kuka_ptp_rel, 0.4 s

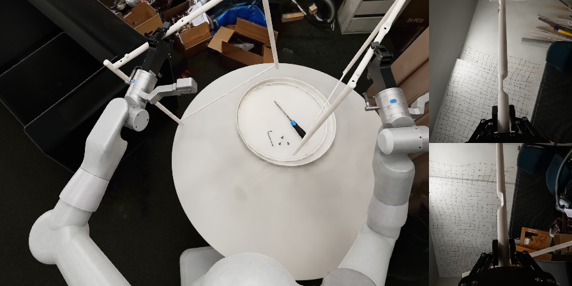R joints 40 44 7 -107 126 -4 -59, 575 -413 560, 100 -9 -1, -2 -13 -99, 16. L joints -84 38 73 -73 -5 1 6, 707 110 554, 83 -48 28, 11 -34 -93, 17. Camera 128 49 1113, 39 -4 -92, -11 -99 0

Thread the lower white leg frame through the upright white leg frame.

R: PTP_REL {A1 -0.64, A2 -2.59, A3 -0.66, A4 -6.76, A5 0.02, A6 -4.71, A7 -3.05}
R: GRIP(0.0)
L: PTP_REL {A1 1.79, A2 -6.26, A3 0.17, A4 2.49, A5 0.72, A6 4.81, A7 5.13}
L: GRIP(0.0)
